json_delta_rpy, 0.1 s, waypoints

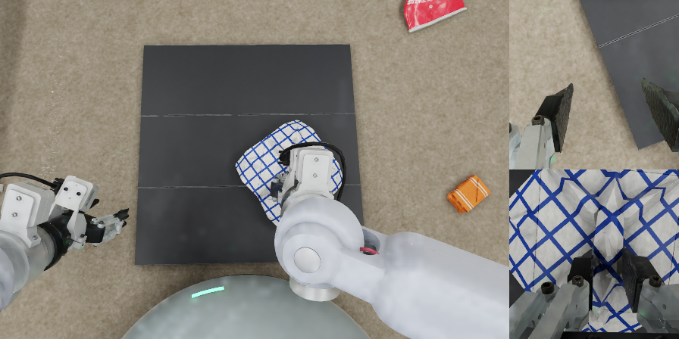R 375 -131 101, 38 -6 -92, -15 -99 0, 22. L 343 216 120, 31 -14 -94, -43 -90 0, 59. Camera 287 -38 732, 17 -3 -99, -9 -100 2

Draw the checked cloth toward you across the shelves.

{"right": {"position": {"x": 60.4, "y": -26.3, "z": -0.6}, "rotation": {"roll": 0.0, "pitch": -0.3, "yaw": -0.6}, "grip": 0.00}, "left": {"position": {"x": 0.1, "y": 0.0, "z": 0.0}, "grip": 0.60}}
